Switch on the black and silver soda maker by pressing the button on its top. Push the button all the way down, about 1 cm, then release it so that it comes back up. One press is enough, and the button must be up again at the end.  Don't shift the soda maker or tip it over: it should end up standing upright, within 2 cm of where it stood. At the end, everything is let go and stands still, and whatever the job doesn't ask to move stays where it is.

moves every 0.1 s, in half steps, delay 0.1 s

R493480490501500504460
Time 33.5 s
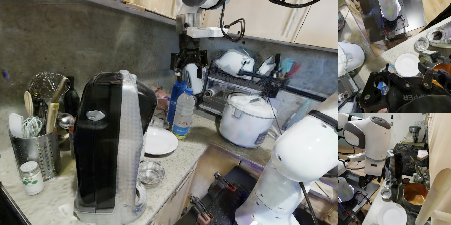C523 R530538405523597495415517450088e604468329

R484458482503500510460
R467422460502500514460
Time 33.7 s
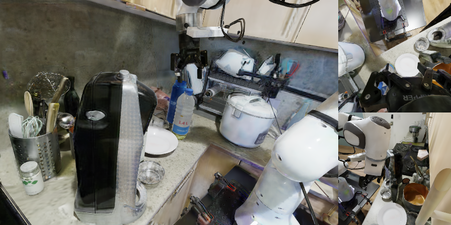C523 R530537405523597495415517450081e604468329

R454392439503500516460
R443376417503500516460
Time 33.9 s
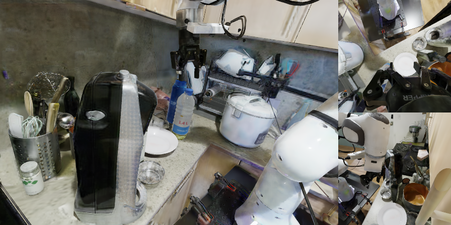C523 R528533403519598496415515449063e605468328

R438376406503500516460
R439396408502500512460
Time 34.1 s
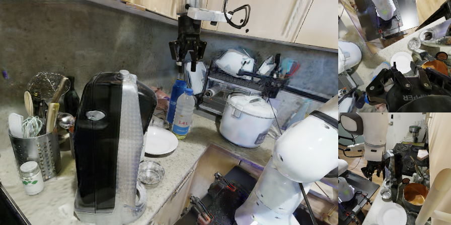C523 R523525398515599497415511449044e607468326

R443418415501502510461
R447434422500502508471
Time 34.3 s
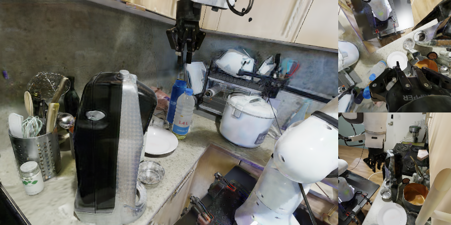C523 R519517391511599499415509449026e608468325

R462456445497502505480
R462462443497502505489
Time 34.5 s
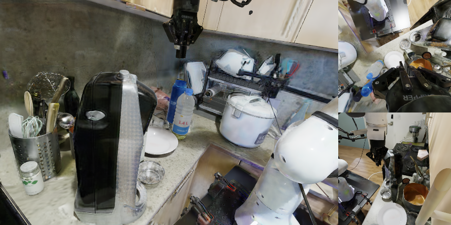C523 R514513386508600500415507448007e608468324

R458464438497504505500
R450462425498502507500
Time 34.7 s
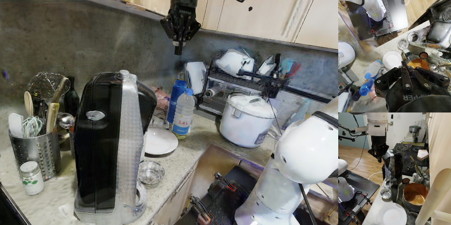C523 R512511382506600500415506448000e608469324

R461468439
R457474436499502504500
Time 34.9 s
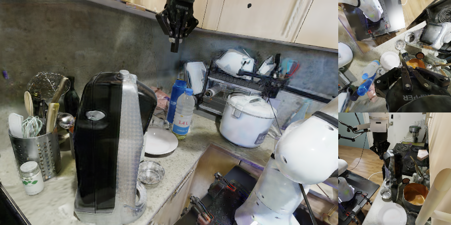C523 R509510379505600500414504449000e608469324

R452478433498502507500
R443478423498502509500
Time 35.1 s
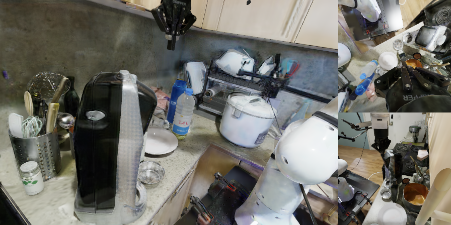C523 R506508373503600501414503448000e607469323

R453482441500502506500
R448486440
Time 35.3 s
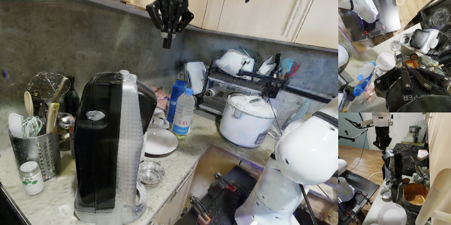C523 R503507368502600501415502448000e607469323

R442490438
R435492432
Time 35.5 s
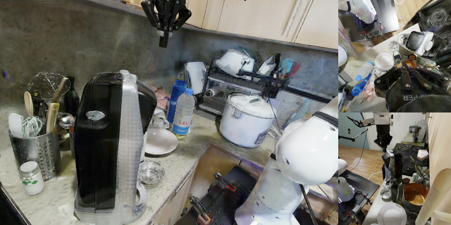C523 R500507364501600502414502448000e607469322

R443492444
R448494451
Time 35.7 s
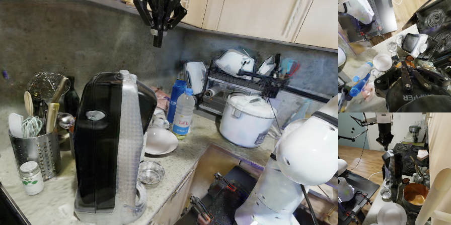C523 R497507359501600502414502448000e606469323

R452494458
R454494460
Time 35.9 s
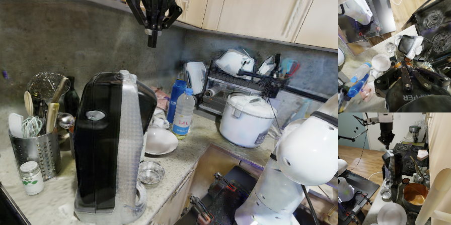C523 R494507356501600502414502448000e604468323

R459494462
R463494467
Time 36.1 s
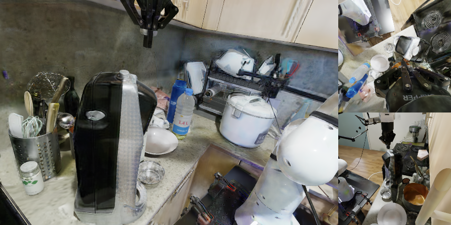C523 R492508353501600502414502448000e603468324

R468492472
R472492475
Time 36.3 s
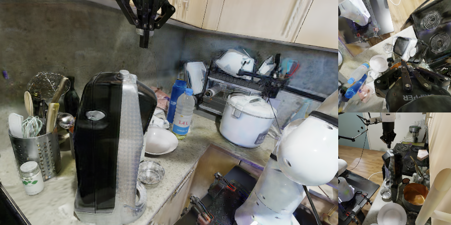C523 R490508351501600502414502448000e602468324

R472492475
R472492475
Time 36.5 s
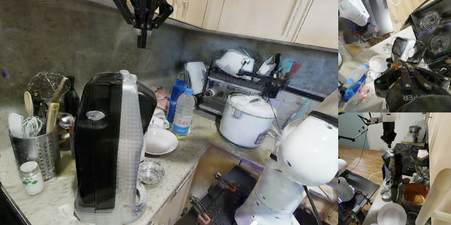C523 R489508350501600502414502448000e601468325

R472492475
R477492480
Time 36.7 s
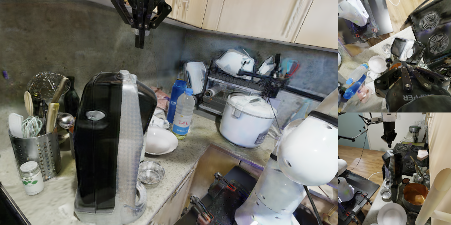C523 R488508349501600502414502448000e601468325

R481492485
R484492490
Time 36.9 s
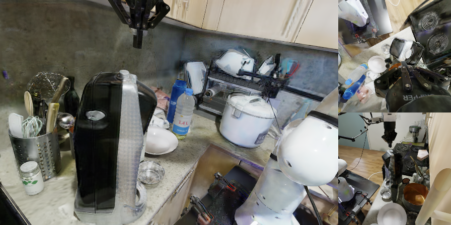C523 R487508348501600502414502448000e600468325

R485490492
R485490492
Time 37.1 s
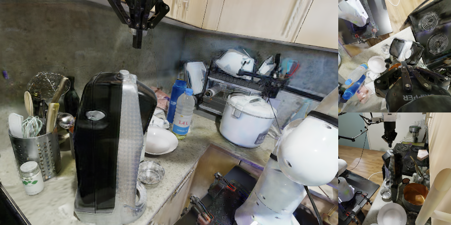C523 R487508348501600502414502448001e600468325

R487492491
R492496494
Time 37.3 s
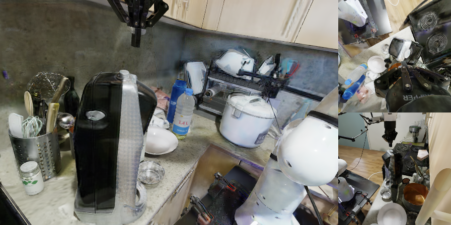C523 R486508347500600501414501449000e599468326

R495498497
hold
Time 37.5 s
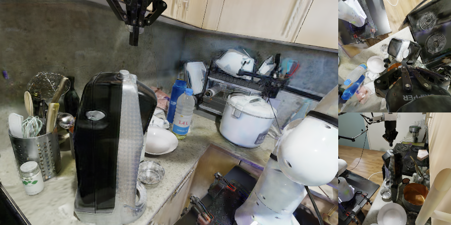C523 R485507347500600501414500449000e599468326

hold
hold
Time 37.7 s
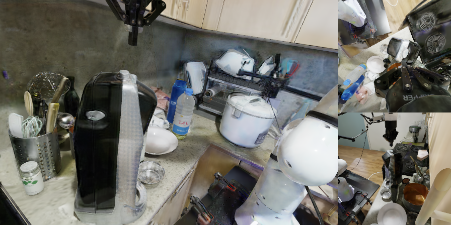C523 R485507347500600500414500449000e598468326

R504500499
R504500499
R504500499
R504500499
R504500499
R504500501
R501516481
R495534462
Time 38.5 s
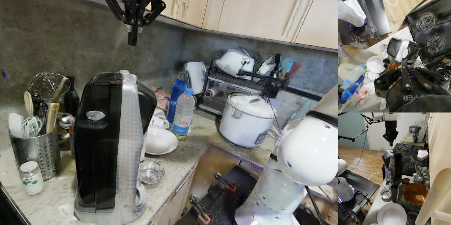C523 R485507346500600500414500449001e598468326

R494554460
R493566469
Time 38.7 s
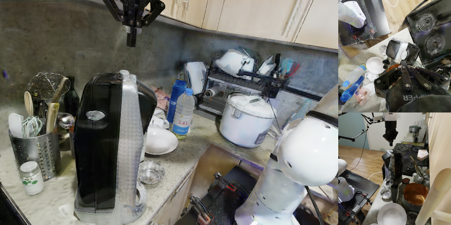C523 R484509343501600500414501449000e598468326

R493566483
R496560495
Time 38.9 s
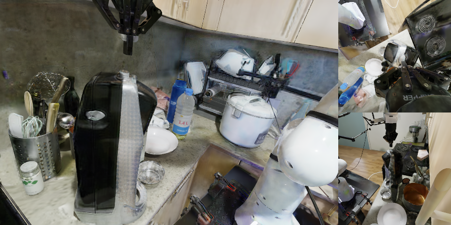C523 R484513340502600500414501449000e598468326

R501550502
R503540503
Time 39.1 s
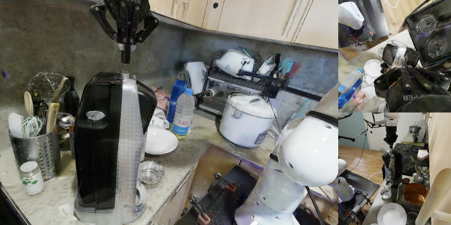C523 R483517340502600499414502449001e599468326

R504532505
R506528505
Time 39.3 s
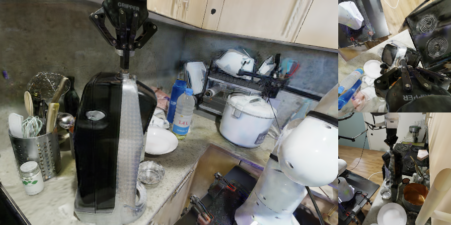C523 R483519340502600499414502449000e599468326

R506526505
R505528503
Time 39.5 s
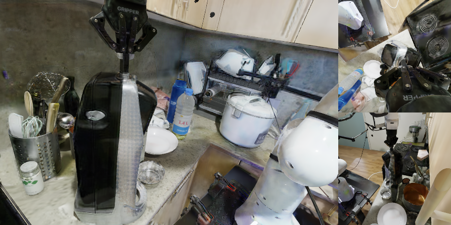C523 R483521340502600499414502449000e599468325

R505530503
R506528505
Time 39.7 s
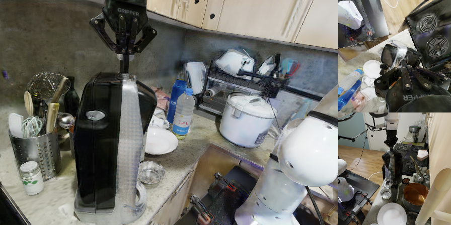C523 R483521340502600499414501449000e599468325

R506528505
R506524505
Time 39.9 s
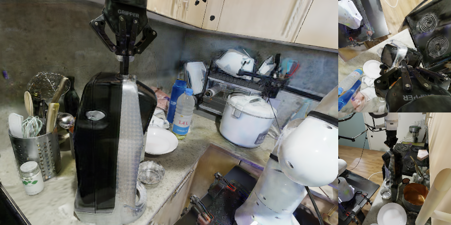C523 R483521340502600500414501449000e599468325

R506522505
R506520505
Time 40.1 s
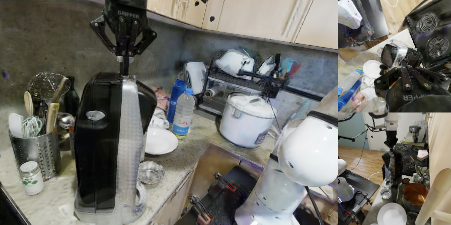C523 R483522340501600500414501449000e600468325

R506520505
R507518504
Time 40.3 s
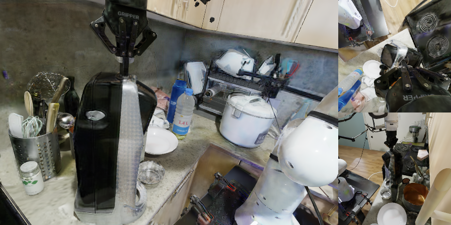C523 R483522340501600500414501449000e600468325

R507514504
R507508504
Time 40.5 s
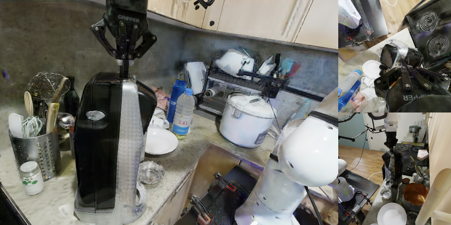C523 R483523340500600500414500450000e601468324

R507508502
R505508503
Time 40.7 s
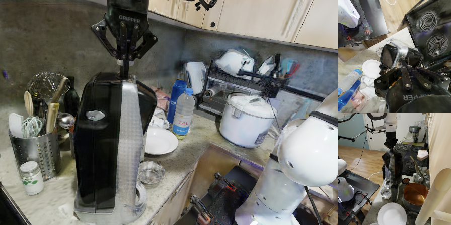C523 R483523340499600501414500450000e602468323

R505508503
R505508503
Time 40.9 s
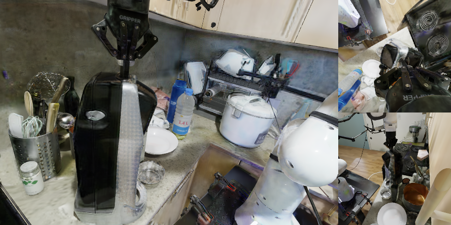C523 R483523340499600501413499450000e602468323

R505508503
R505508503
R505508503
R505508503
R505508503
R505464503
R505420503
R505376503497498497540
R501340504497498497540
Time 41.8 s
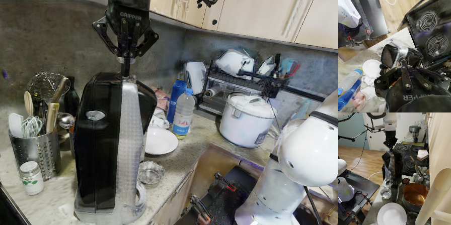C523 R484520339499600501414500450002e602468323

R496370507499498498540
R489410512499500496540
